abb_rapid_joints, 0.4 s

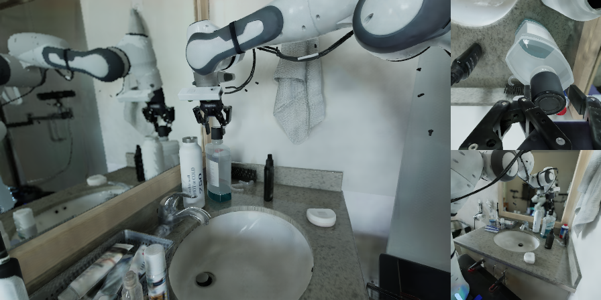R joints -10 34 1 -66 -15 104 71, 728 -183 252, 4 -24 -97, 98 20 0, 56. Camera 262 457 382, 54 -81 -24, -84 -55 -3
MoveAbsJ [-10.0,33.8,0.7,-65.8,-15.0,104.4,71.2], vmax, fine, tool0;
g_MoveTo 55.6;

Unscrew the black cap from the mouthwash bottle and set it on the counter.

MoveAbsJ [-10.3,32.6,1.3,-67.9,-15.1,105.3,71.4], vmax, fine, tool0;
g_MoveTo 10.2;
